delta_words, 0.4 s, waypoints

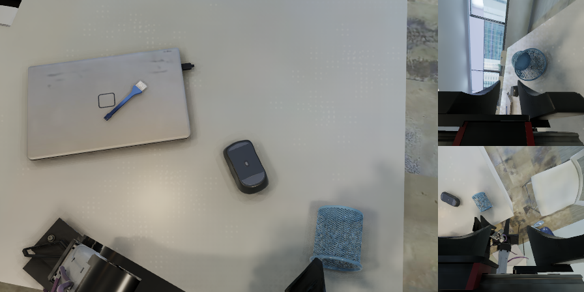R 328 493 -2, 29 87 39, 79 0 -61, 87. L 158 708 67, 68 7 73, 11 97 -20, 42. Camera 811, 0 93 37, 100 0 0

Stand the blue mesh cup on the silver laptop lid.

L right 16 down 23 near 5 tipaway 9 cw 3 tipleft 7 close 1
